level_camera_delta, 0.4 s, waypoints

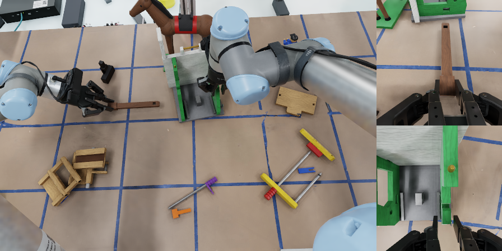R 60 676 418, -2 100 9, 98 0 18, 27. L -321 751 418, 70 71 4, 6 0 -100, 26. Camera 791, -5 91 40, 100 5 0

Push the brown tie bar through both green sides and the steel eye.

R500515500499500500501 L500500500500500500474
